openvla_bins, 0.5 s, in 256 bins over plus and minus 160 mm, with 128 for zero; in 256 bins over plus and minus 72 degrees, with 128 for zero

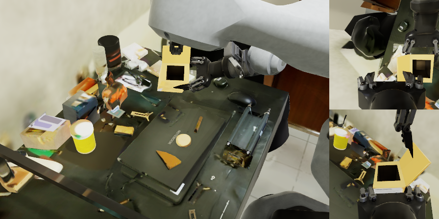R 39 -102 1029, -82 12 56, 8 -95 31, 64. L 36 -212 964, 2 5 100, -5 100 -5, 75. Camera 771, 0 -72 -70

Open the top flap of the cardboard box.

128 129 128 128 128 128 67 125 132 87 126 128 130 119
